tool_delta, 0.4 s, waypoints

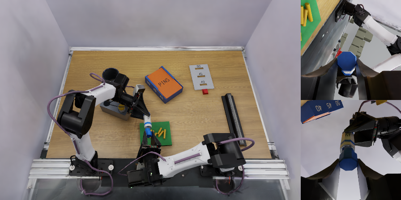R -17 820 283, -19 39 90, -93 -36 -5, 30. L -26 837 386, 90 30 -31, 37 -91 20, 30. Camera 979, -1 87 49, 100 1 0

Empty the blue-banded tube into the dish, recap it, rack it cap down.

R498499508500500500470 L500500500499500500470
